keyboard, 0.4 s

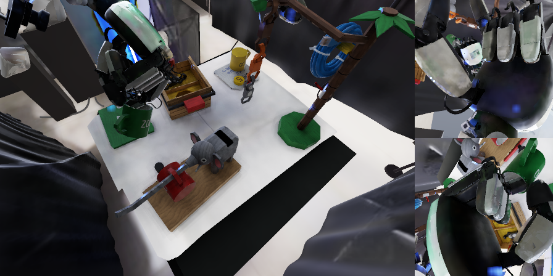R -138 253 225, -33 88 -35, -91 -20 36, 2, tips 16 85 74, 15 57 77, 15 73 13, 34 72 4, 50 73 -9. L 186 185 408, -9 74 -67, -24 -66 -71, 32, tips 35 -104 68, 35 -45 70, 19 -73 9, 32 -72 -5, 47 -70 -19. Camera 402, 2 85 52, 100 -2 0

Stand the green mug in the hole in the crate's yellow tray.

R> d27 r2 w50 i9 e12 l7 x2 L> z5
